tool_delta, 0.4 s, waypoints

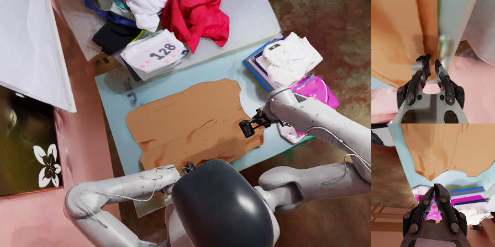R 323 966 235, -6 100 -3, -43 0 90, 0. L -52 1134 -46, 3 99 -12, 43 -12 -89, 8. Camera 1175, 0 97 23, 100 0 0

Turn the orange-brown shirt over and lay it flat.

R501503499499501500500 L499501504500500500494
